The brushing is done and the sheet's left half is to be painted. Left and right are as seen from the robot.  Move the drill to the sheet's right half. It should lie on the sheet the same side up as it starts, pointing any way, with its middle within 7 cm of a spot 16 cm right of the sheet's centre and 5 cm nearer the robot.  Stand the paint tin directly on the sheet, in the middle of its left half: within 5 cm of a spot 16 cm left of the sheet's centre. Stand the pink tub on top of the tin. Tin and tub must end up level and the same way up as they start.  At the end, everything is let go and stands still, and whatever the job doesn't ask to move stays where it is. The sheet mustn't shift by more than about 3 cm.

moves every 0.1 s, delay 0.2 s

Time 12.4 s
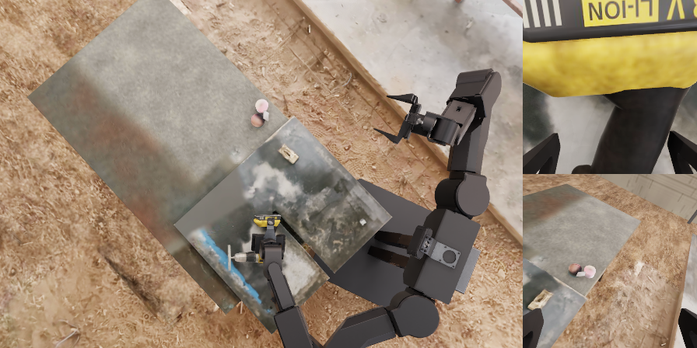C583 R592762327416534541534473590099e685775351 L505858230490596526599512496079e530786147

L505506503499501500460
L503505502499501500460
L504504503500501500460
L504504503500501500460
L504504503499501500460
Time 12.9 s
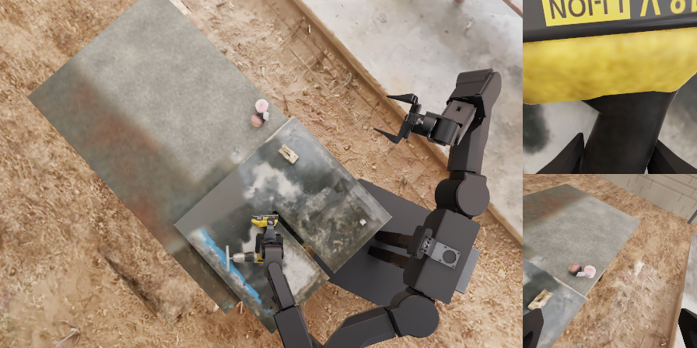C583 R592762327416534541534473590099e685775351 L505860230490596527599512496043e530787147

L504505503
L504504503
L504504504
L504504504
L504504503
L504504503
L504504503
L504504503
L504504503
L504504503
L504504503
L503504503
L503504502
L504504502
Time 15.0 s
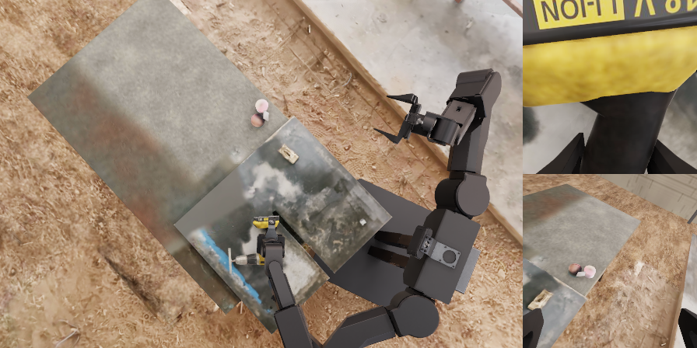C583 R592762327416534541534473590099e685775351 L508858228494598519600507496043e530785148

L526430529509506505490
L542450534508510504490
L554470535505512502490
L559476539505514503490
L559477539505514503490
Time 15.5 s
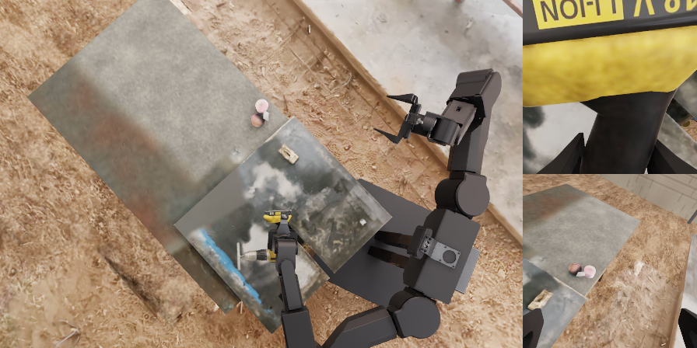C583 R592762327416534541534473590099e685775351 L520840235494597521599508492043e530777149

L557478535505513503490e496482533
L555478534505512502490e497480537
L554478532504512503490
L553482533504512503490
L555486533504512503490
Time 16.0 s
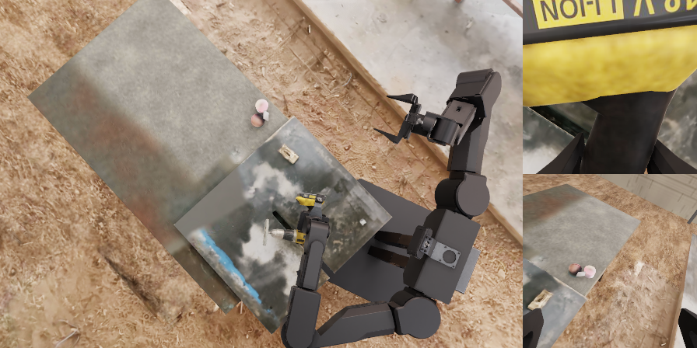C583 R592762327416534541534473590099e685775351 L545839249498597523597508477043e528775163

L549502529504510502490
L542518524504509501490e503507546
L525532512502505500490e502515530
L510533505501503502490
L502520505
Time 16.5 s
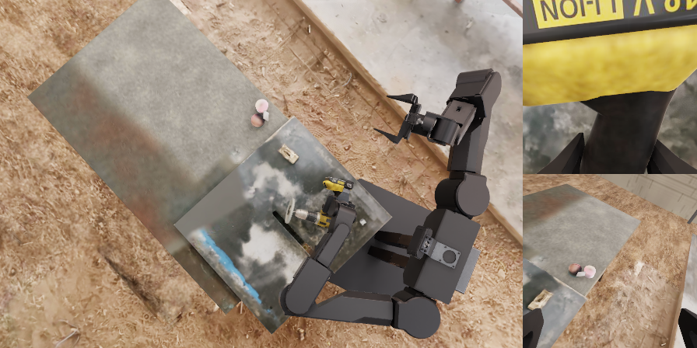C583 R592762327416534541534473590099e685775351 L571846263500597525592510463043e527778188

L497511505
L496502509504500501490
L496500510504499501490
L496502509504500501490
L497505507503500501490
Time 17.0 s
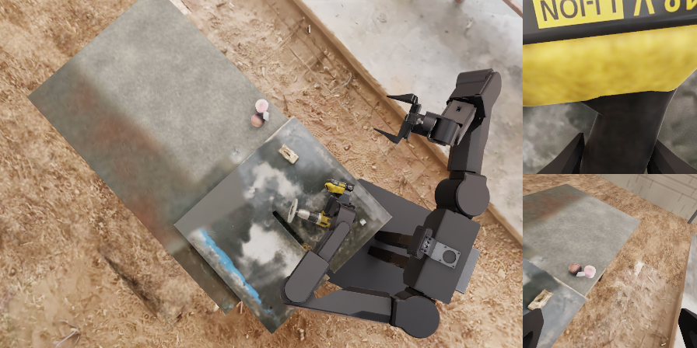C583 R592762327416534541534473590099e685775351 L574859262501597524592509461043e528786192

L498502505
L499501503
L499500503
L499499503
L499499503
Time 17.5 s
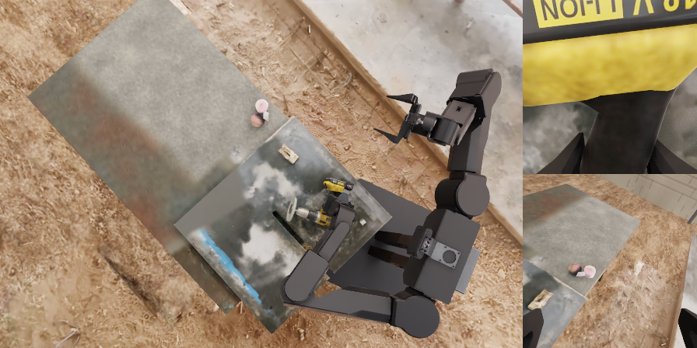C583 R592762327416534541534473590099e685775351 L573860263499596527592512462043e528787193

L499500503
L499500503
L499500503
L499500503
L499499503
L499500503
L499500502
L499500502
L499500502500500499538
L499500502500500499538
L499500501500499500534
L500499500500500500514
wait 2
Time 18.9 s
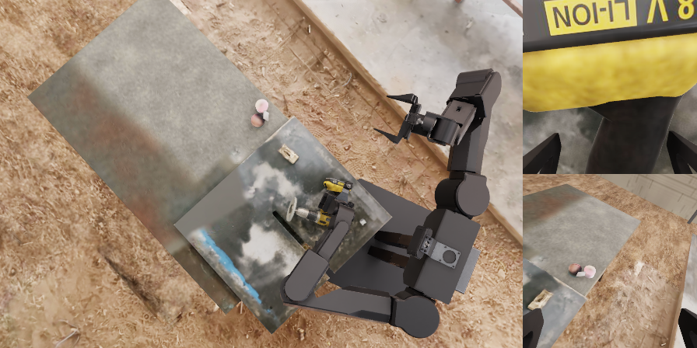C583 R592762327416534541534473590099e684775351 L572860264499596527592512462078e528787193

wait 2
R491508502499502500500 L501487499
R482517503497504499500 L500474499
R466535500495504496500 L500454500502499500500
R456542500495506496500 L499438501504499501500
R449551502493507493500e438487503 L498428500507497500500
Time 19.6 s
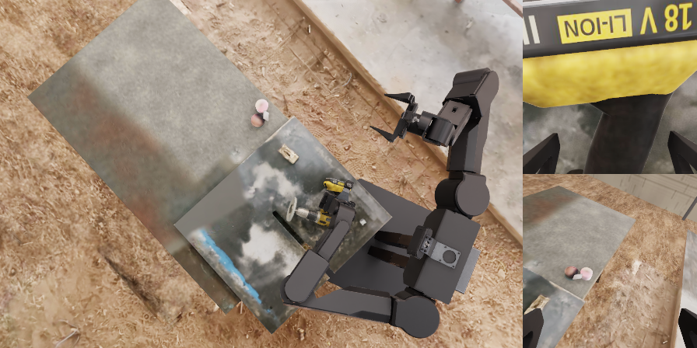C583 R588764329417533546540476589099e679774352 L573855264500596526592510463079e528785192

R446552505492508494500e436487499 L496426498509493499500
R449548508494510495500 L488431485510493499500
R448547508494510496500 L482437473509494499500
R447553509493510494500 L469452456508491499500
R447551510493511496500 L465462450510491500500e513487411
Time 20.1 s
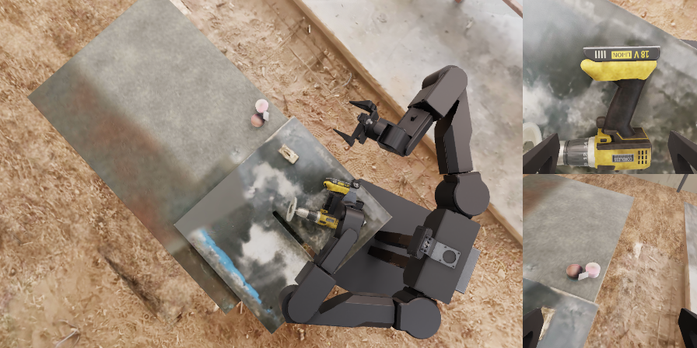C583 R567783331425541552551485585099e653771354 L572826264501593535595510470079e528770183

R448549511493512497500e445523485 L463474442509491499500e521496405
R448550510493512496500e448529482 L461478441508491499500
R449548511494512496500 L462482442508491498500
R449550511493513497500 L460482443508490498500
R451551512492513497500 L458482443508489497500
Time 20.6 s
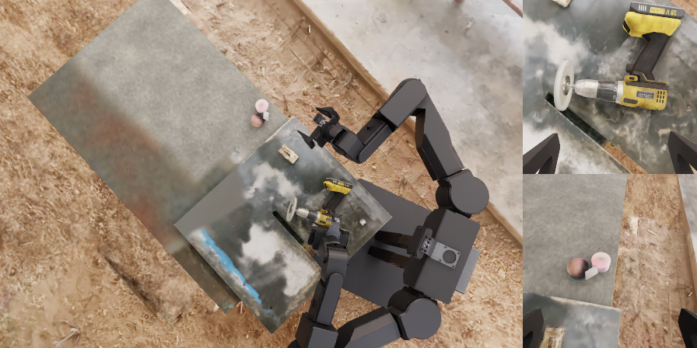C583 R540810335438552559565492576099e623783347 L553809238498587549598510485079e537768139

R451550511492513497500 L454482444509488497500
R454553512492514497500 L455484443509488497500
R455555511492514497500e463545458 L454485442509487496500
R462554510492513497500e467540457 L454484442509487496500
R469552511492513497500 L453483441509487497500
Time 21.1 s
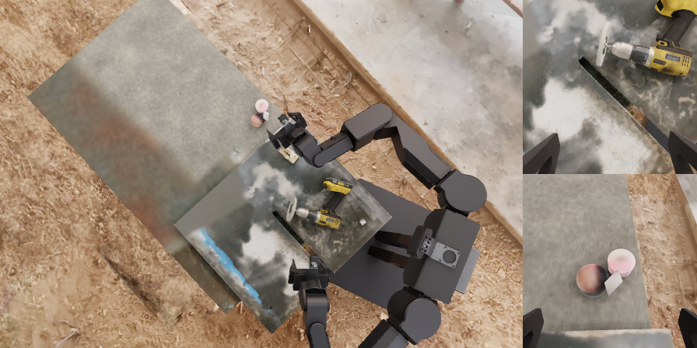C583 R515832338451561562577498563099e603803333 L535801211495580559600508498079e556773108

R479540511493510496500 L457484445508488497500
R486531509495508497500 L460486449507489497500
R495518506498505498500 L469490461506491497500
R501512502498503498500 L476493469505492497500
R501506500 L489496481502496498500
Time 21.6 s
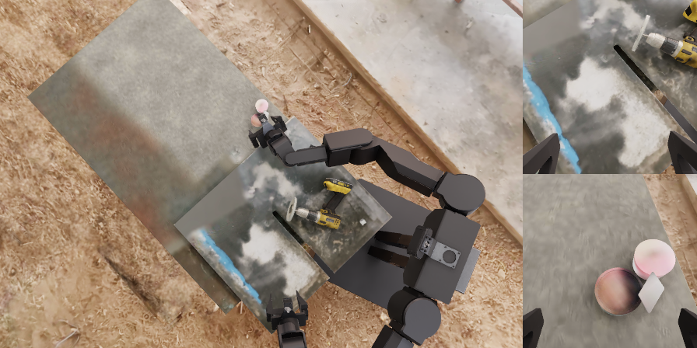C583 R501849342460566563585501553099e591813317 L517794187490572568599502512079e569776098

R501505498 L495498490
R501505498 L500498495
R500505498 L500498496
R501505498 L500498496
R501505498 L500498496
R500505498 L500498496
R500505498 L500498496
R501505498 L500499496
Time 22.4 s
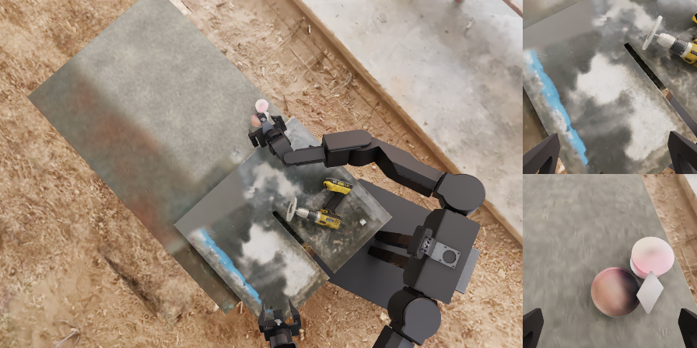C583 R501850342462567564586500552099e590814316 L512793182488571569599500516079e570776097

R501505498 L500499496
R500505497 L500499496
R500505497 L500499496
R501505498 L500499496
R501505498 L500499497
R500505498
R500505498
R501505497
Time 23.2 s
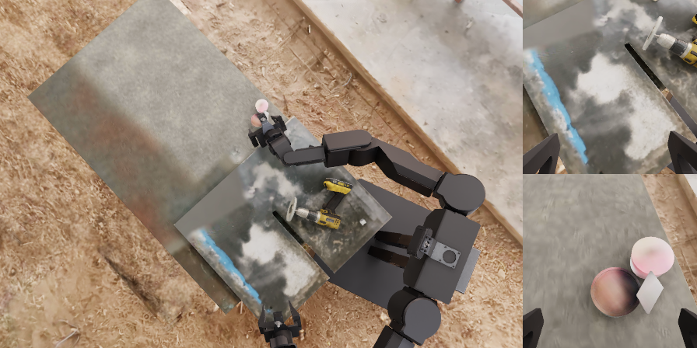C583 R501850342462567564586500552099e590814315 L512792181488571570599500517079e571776097

R497510506500501500500
R492515513501501501500
R493529517501502500500
R494539517501502499500
R500544510499503498500
R506541503497504497500
R506530499497502497500
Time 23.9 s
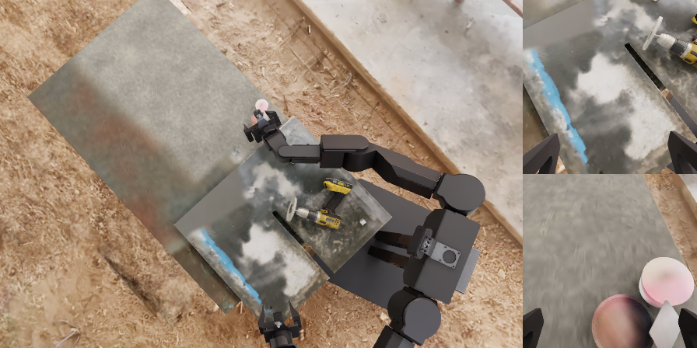C583 R496857350458562567585501553099e587815311 L512792181488571570599500517079e571777097

R504520498498501498500
R502511497
R501508495
R500507495
R500506495
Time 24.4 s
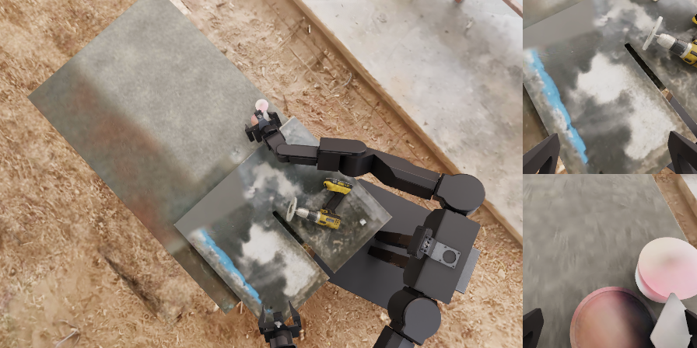C583 R497866351461563567586500551099e586816308 L512792181488571570599500517079e571777097

R500506495
R500505495
R500505495
R500505495
R500505495
R500505495
R499505495
R499505494
R500504495
R500504497
R500503497
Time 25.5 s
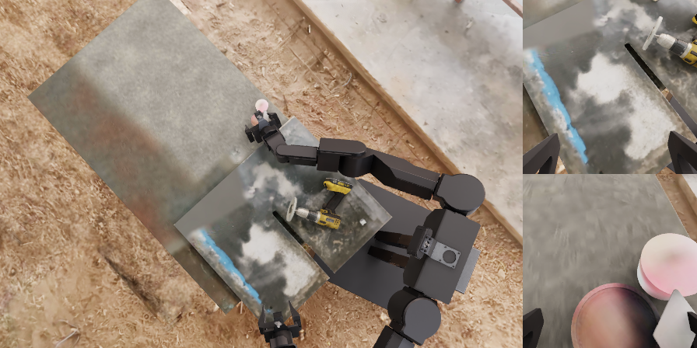C583 R497866351461564566586500551099e586817307 L512792181488571570599500517079e571777097

R501504497
R500503497
R500503497
R500503497
R500503497
R500503497
R500503497
R500503497
R500503497500500499494
R500503497500500499494
R500502498500500500488
R500501500500500500488
R500501500500500500488
R501501500500500500488
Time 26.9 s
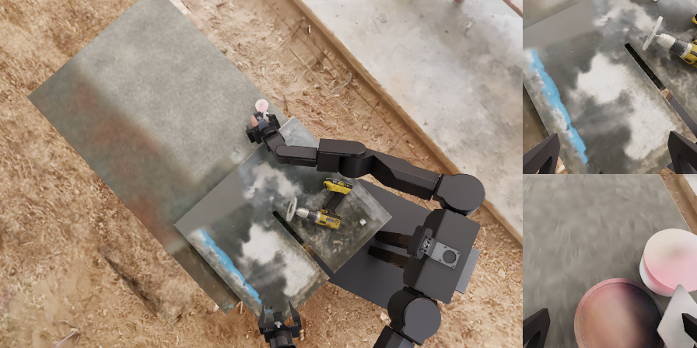C583 R497867350461564566586500551086e585817307 L512792181488571570599500517079e571777097

R501501500500500500488
R501501501500500500488
R500499501500500500488
R500498501500500500488
R500498501500500500488
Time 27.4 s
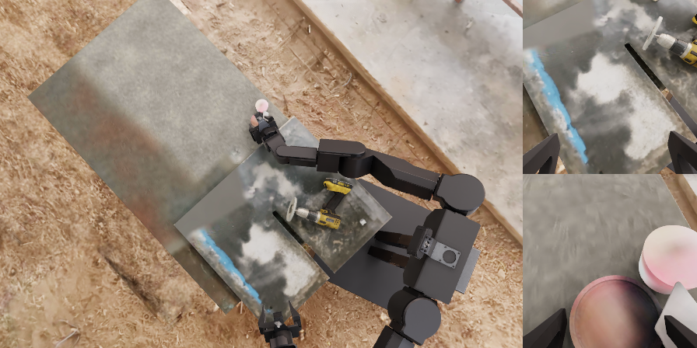C583 R498868350461564566586500551065e586817307 L512792181488571570599500517079e571777097

R499498501500500500488
R499498501500500500494
R499498501500500500494
R500487501500500500494
R500475501500500500504
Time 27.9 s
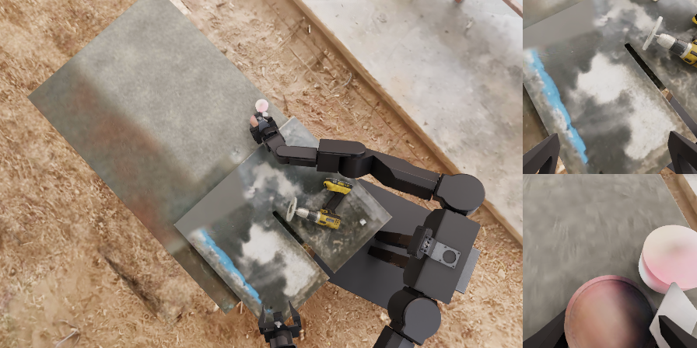C583 R498868350461564566586500551057e586817307 L512792181488571570599500517079e571777097

R496453500
R498437506503499502500
R495426495504495504500
R491425475504490505500
R489451448504480505500
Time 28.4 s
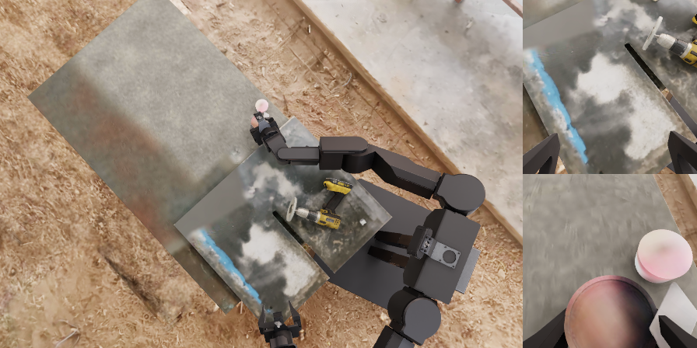C583 R499859346465569563587499550057e587815310 L512792181488571570599500517079e571777097

R490473434504474504500
R495488429502472502500
R499497431502473501500
R500496432502473502500
R500495432501473502500
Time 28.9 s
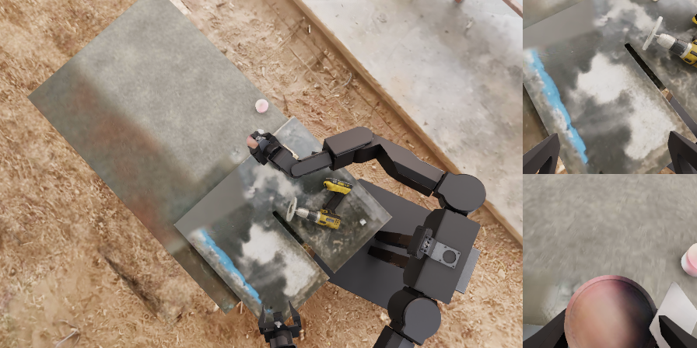C583 R495840322444566550568501574057e590810318 L512792181488571570599500517079e571777097

R501496433500474501500
R501497433500475500500
R500497430501475501500
R500497429501474501500
R500498421500473501500
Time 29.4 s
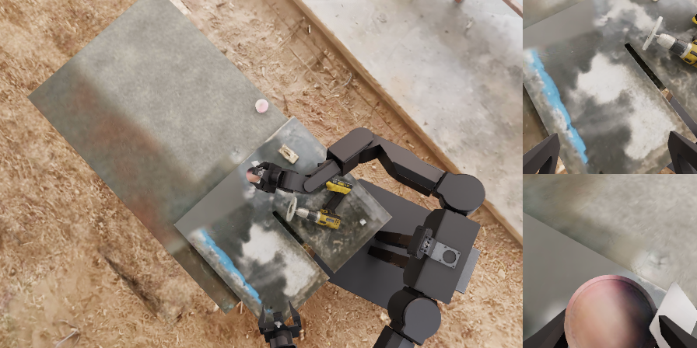C583 R494839287426565519525500597057e591814317 L512792181488571570599500517079e571777097

R500497422499473501500
R500498425499474500500
R499498429500475501500
R497499432501476501500
R495499436501477500500
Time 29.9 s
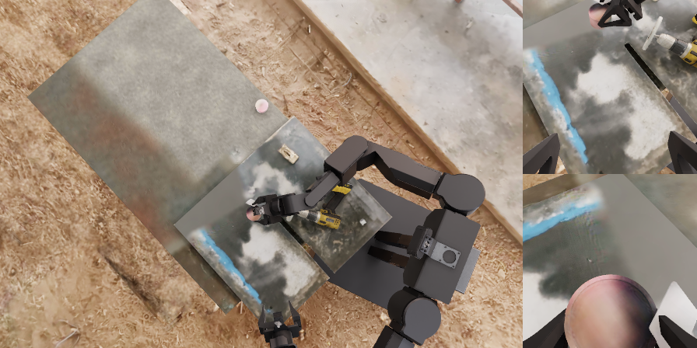C583 R494839249426564481477501597057e586814309 L512792181488571570599500517079e571777097

R493509442502481501500
R492521447502484501500
R496540469502492499500
R495548492
R498544504501502498500e501511493
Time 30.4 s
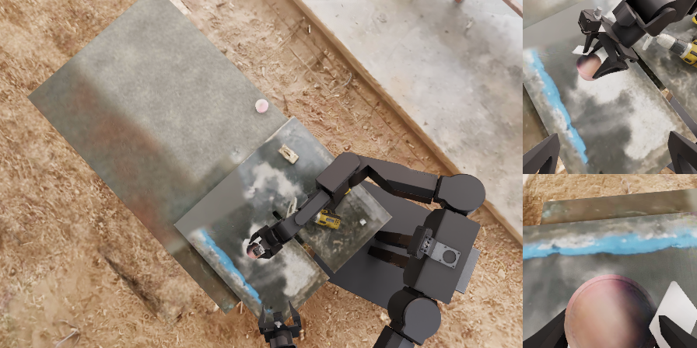C583 R493843216437563454441500581057e578813294 L512792181488571570599500517079e571777097

R497533507502502498500e500504496
R496516509
R496510507
R497505505
R498504504
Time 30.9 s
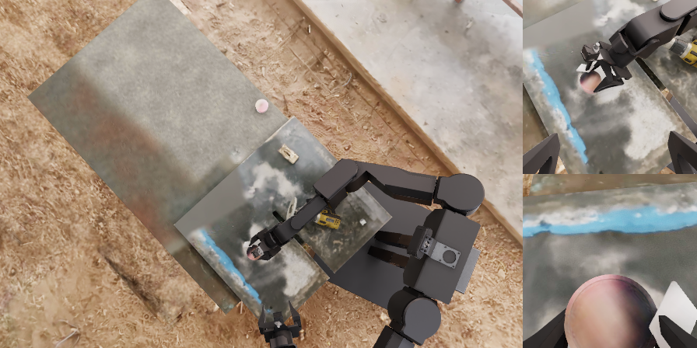C583 R493859215438564455442501581057e578817290 L512792181488571570599500517079e571777097

R499503503
R499502502
R499502502
R499502502
R499502503
R499501502
R499501502
R499501502
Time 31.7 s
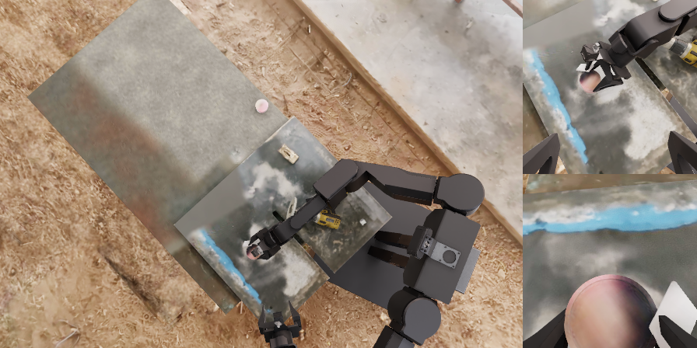C583 R492860215438564455442501582057e578817290 L512792181488571570599500517079e571777097

R499501502
R499501502
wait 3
R500500501500500500539
R500500501500500500539
R500500501500500500528
R500500501500500500508
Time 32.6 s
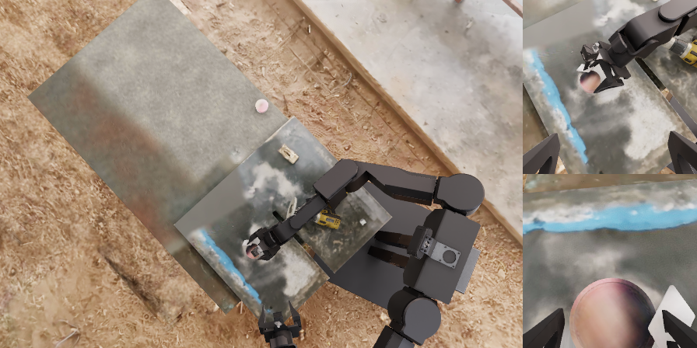C583 R492860216438564455442501582078e578817289 L512792181488571570599500517079e571777097

hold
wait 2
R500488500
R500476500
R500455498499504501500
R499435495498508503500
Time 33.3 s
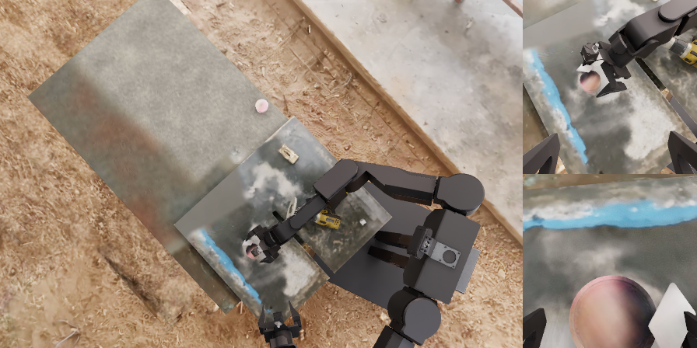C583 R492860216438565456442501582095e578817289 L512792181488571570599500517079e571777097

R504438512498509503500
R508451532498509502500
R509474556499511502500
R507489570499513502500
R510497566499512501500
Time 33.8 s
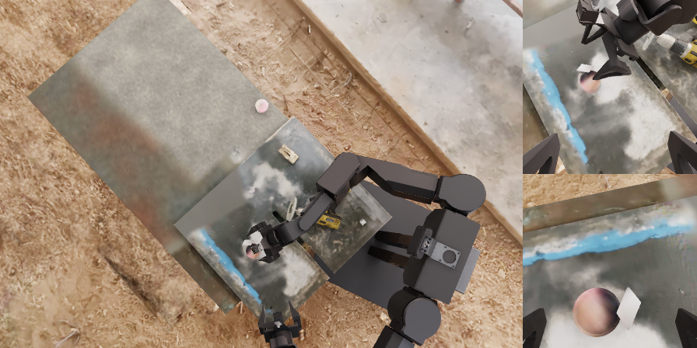C583 R493839225431565468458500591095e579810296 L512792181488571570599500517079e571777097

R511498561499512501500e522500539
R512502560499512500500e523500536
R512502563500512500500
R511502565500513500500
R512504564499512500500
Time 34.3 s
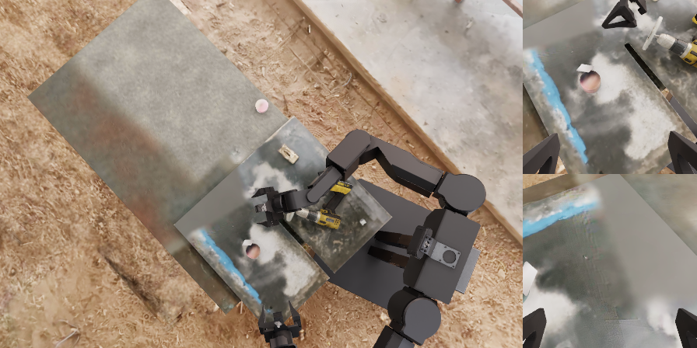C583 R496837259424564486482500598095e589810316 L512792181488571570599500517079e571777097

R511502563499512500500
R510502565499514500500
R510502565499514500500
R510503565500513500500
R509506569500514500500
